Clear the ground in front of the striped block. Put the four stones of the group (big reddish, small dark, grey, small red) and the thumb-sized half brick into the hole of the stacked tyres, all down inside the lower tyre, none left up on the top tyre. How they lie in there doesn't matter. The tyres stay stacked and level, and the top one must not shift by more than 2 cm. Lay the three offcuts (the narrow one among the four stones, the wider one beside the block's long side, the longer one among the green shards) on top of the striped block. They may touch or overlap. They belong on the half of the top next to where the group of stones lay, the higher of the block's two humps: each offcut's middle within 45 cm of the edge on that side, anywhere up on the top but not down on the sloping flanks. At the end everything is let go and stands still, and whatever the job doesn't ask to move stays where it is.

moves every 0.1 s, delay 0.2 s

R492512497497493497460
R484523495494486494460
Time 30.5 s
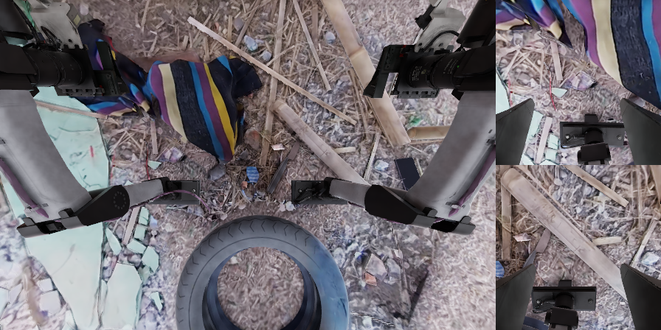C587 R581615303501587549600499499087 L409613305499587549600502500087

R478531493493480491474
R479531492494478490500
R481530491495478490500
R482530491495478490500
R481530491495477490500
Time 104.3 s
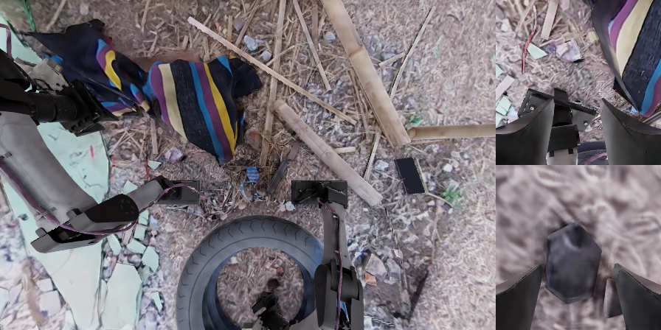C587 R511700116452587486470499595073 L396631287498595532584484553046

R519457513501485496500 L491520477497475491500
R525466521504482495500 L491521478497475492500
R528473526506480494500 L491521478497474492500
R528475526506480494500 L491521477497474492500
R527472525505480494500 L490521477496474493500
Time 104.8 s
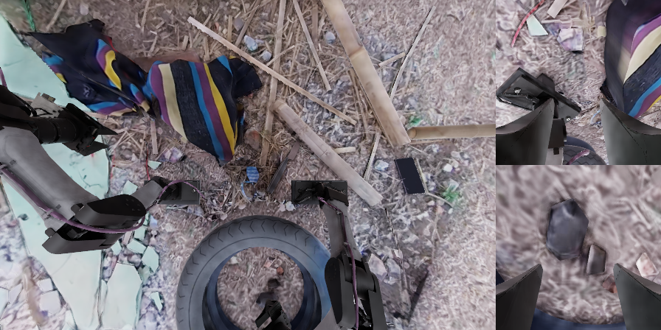C587 R517683121456588482457498590073 L390640276499597524560481578046

R526470524504480494500 L490522476496474494500
R526469523503480494500 L489522476496474494500
R526470523502480494500 L489523474495473495500
R526471523502480495500 L487523473495473496500
R527472524502480495500 L486524472494473496500
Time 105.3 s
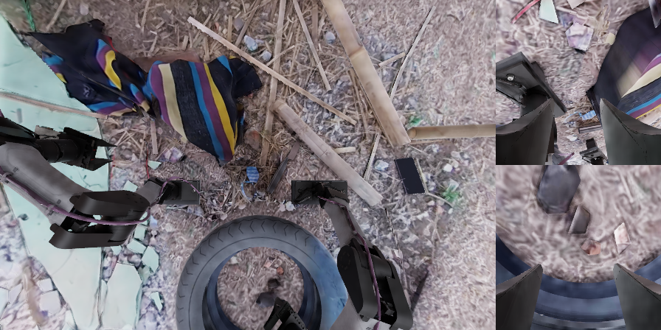C587 R525670130466591478439496579073 L385648267501598519528482594046

R527473525502480495500 L485525471493473496500
R527474525501480495500 L485526470493474495500
R527475525501479495500 L485528470493474495500
R528476526501479495500 L485529469493473495500
R530478527501478495500 L487528469493473495500
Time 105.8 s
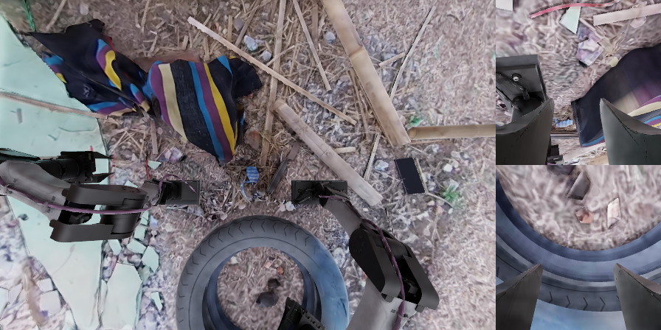C587 R534657139474593474424497564073 L377658257499599513494487599046

R530479527500478495500 L488528468493473495500
R531481527500478496500 L490527469493473496500
R532482527500478496500 L492527469493472496500
R533483527500477496500 L495526469493472496500
R532483527500477496500 L496525469493472496500
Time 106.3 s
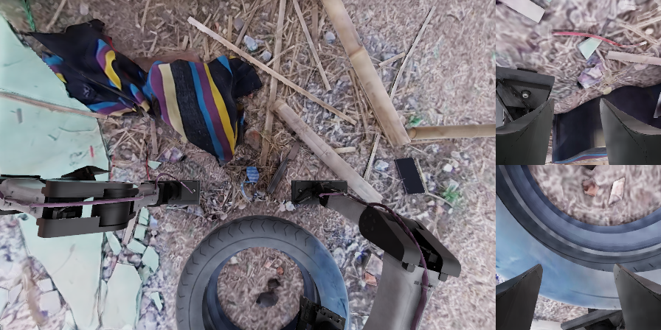C587 R545646150482593469410498545073 L370668246498600507460493591046

R523491519500483496500 L500524470493472497500
R514499510500489497500 L502524470494472497500
R508506505501494497500 L505524470494471497500
R507508504502495497500 L506524470494471498500
R507506503502496497500 L508524471494471498500
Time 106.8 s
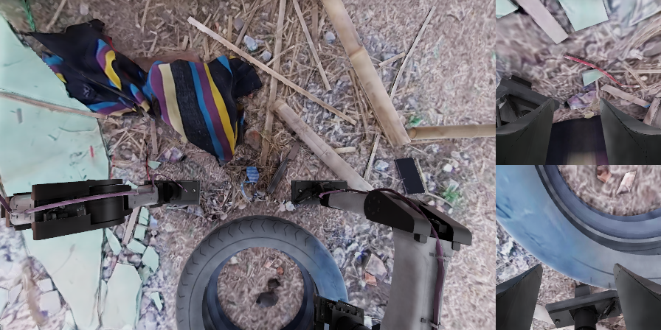C587 R551641156488593465404499529073 L367677234497600500431498572046

R507505503501496497500 L510525472495471499500
R506504503501497497500 L511527474495473499500
R504503502 L512526477496476498500
R502500501 L512523481497480498500
L510522487497485498500
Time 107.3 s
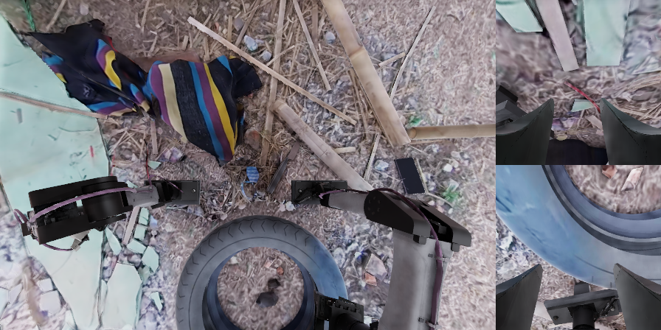C587 R553642156492594466403501526073 L368686224495600494411498545046

L509520492498490497500
L509518495498493497500
L509516495499494497500
L508514495499495497500
L508513496499495497500
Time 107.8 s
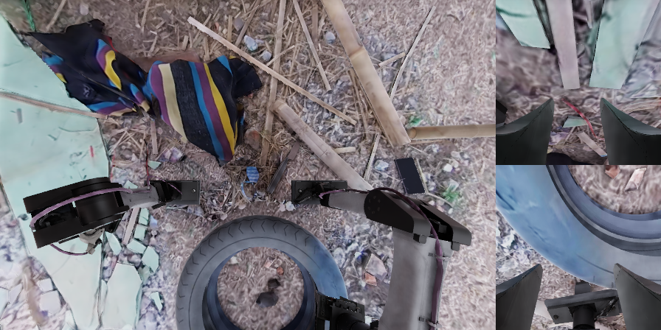C587 R553642157493594466403502525073 L369692221494600492407498535046

L508513496499495497500
L508513496498495497500
L508511497499496497500
L508507497499496497500
L508505497499497497500
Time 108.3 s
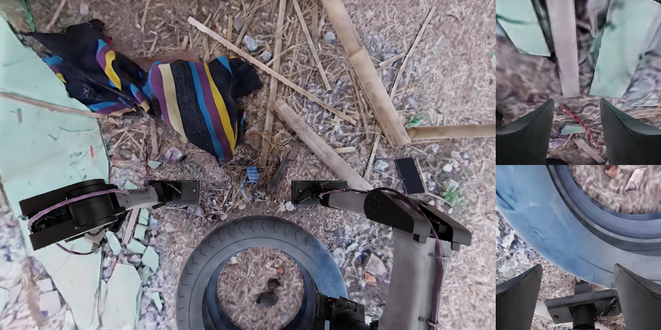C587 R553642157493594466403502525073 L369695220495600492406498533046

L507505497499497497500
L507505498499497497500
L507505497499497497500
L506504498499498498500
L503502498
L502501499
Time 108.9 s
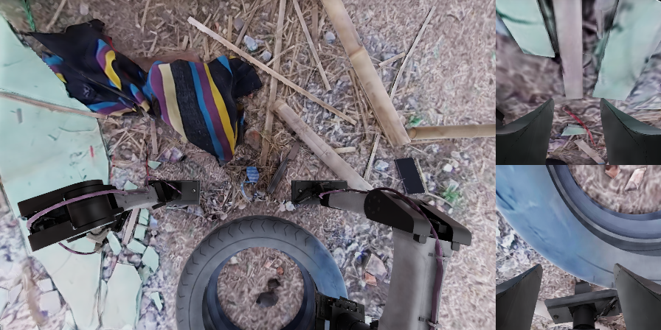C587 R553642157493594466403502525073 L370697220497600491405500531046

hold
hold
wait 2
L501511500499499500500
L503520500
L506519502
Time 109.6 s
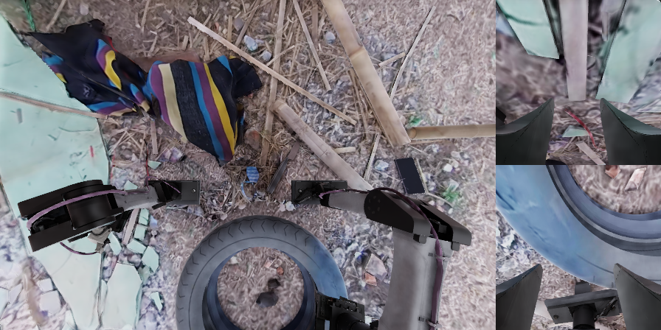C587 R553642157493594466403502525073 L370698219496599490405499531046

L506517503
L501515501
L501514501
L503512502
L502509501
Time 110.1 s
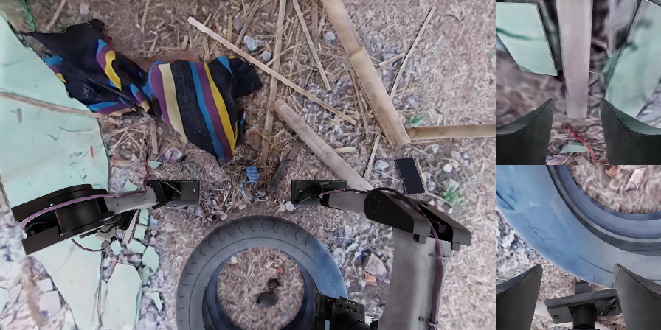C587 R553642157493594466403502525073 L371706220497599490405500530046

L501508501
L501508501
L501509501
L501509501
L501506501
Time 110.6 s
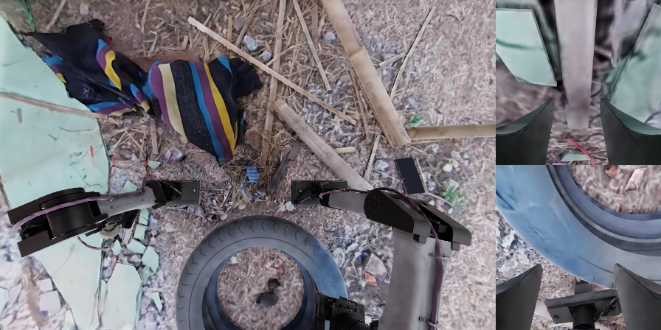C587 R553642157493594466403502525073 L371709220497599490405500530046

L501503501
hold
hold
hold
L500500501500500500462
L500500501500500500462
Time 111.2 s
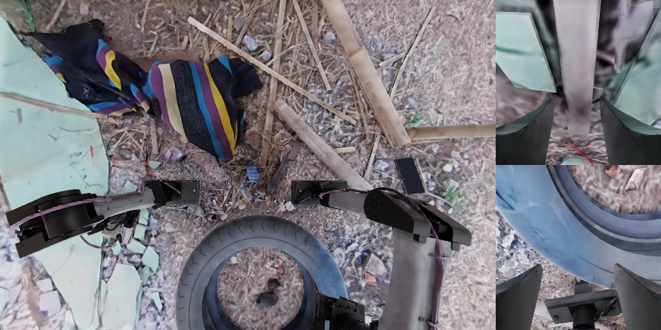C587 R553642157493594466403502525073 L372711220498599490405501530046

L500500500500500500480
L500500500500500500483
L500500500500500500483
L500500500500500500483
L495488499499500502490
L490476498499500503490
L489464497499500503490
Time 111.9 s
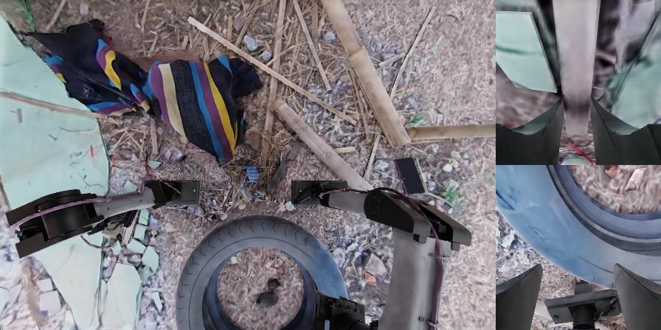C587 R553642157493594466403502525073 L372711220498599490404501529026

L483456494498500505490
L480466492497500506490
L482479493497500506490
L487489495498500504490
L490491496499500503490
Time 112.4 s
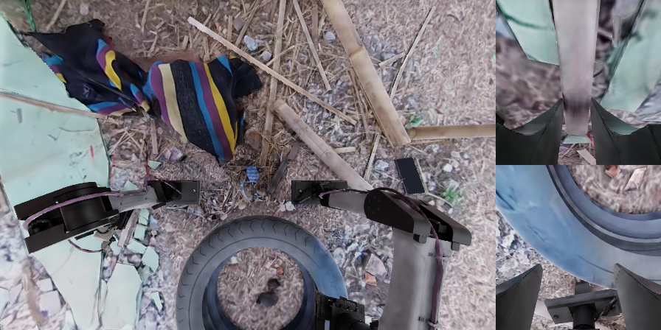C587 R553642157493594466403502525073 L372701220499599490404502529026

L489491496499500504490
L489491496498500504490
L490492497499500504490
L493494498
L497497499
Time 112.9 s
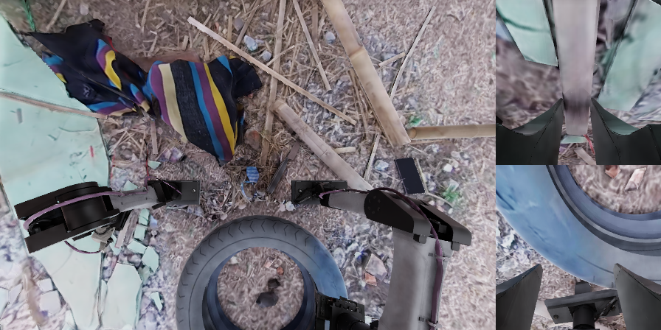C587 R553642157493594466403502525073 L370699219497599489404500529026

hold
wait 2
L496495515500508498490
L494490528501516496490
L492486537501522496490
L493485537500523497490
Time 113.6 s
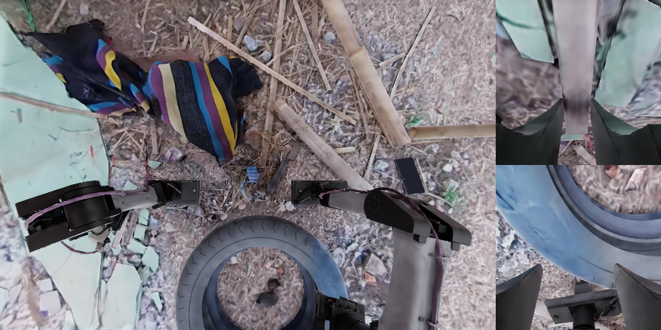C587 R553642157493594466403502525073 L369697223499600490407502536026

L498485538501524498490
L501485538501524498490
L505486537501525498490
L507486537502526498490
L512486536502526498490
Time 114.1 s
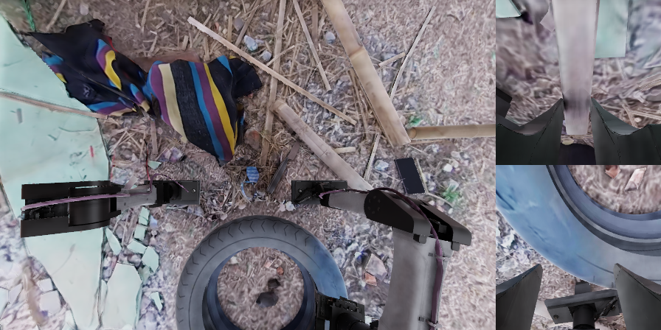C587 R553642157493594466403502525073 L369690239501600491423506564026

L515486535503526499490
L518487534503526499490
L521487532503526499490
L524488531503527498490
L526488530504527498490
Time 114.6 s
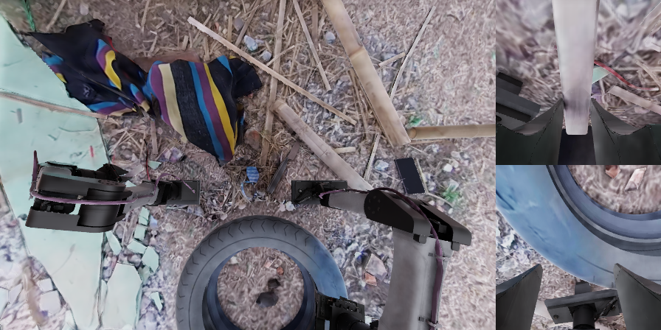C587 R553642157493594466403502525073 L377684252500600491450508586026

L529488528504527498490
L531488527504526499490
L532488525504526499490
L533488524504526499490
L534488522504526498490
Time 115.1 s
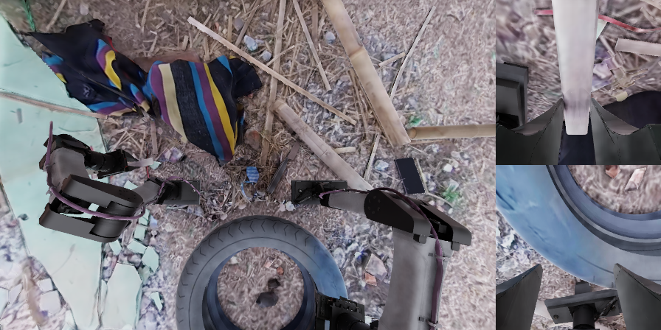C587 R553642157493594466403502525073 L389679263498600494484506599026

L534487522505526498490
L533486521505525499490
L533486521506525499490
L533485520506525500490
L533485520506525500490
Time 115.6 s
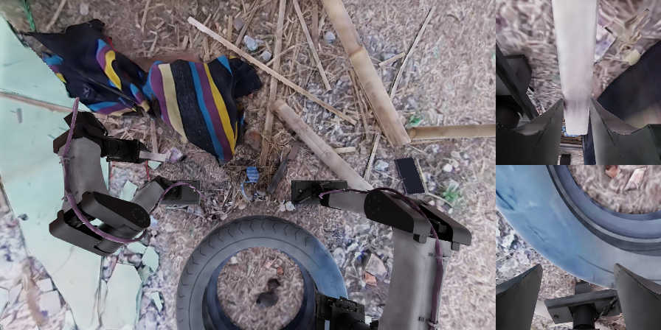C587 R553642157493594466403502525073 L403673271497600500520501598026

L533485519506525500490
L533485519506524500490
L534486518505524501490
L534486518504523501490
L534487518503523502490
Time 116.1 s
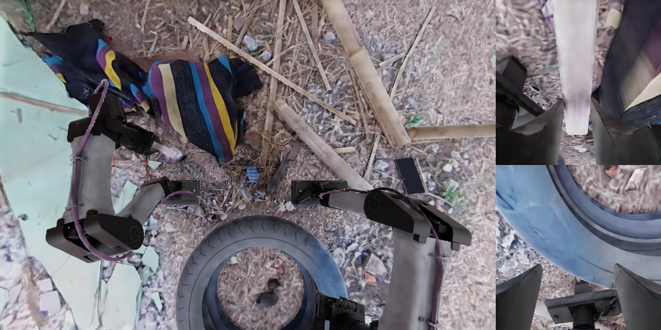C587 R553642157493594466403502525073 L416666278496599510554494584026

L534489519502523502490
L534493520500523504490
L534495520499522505490
L534499521497522505490
L533502522496522505490
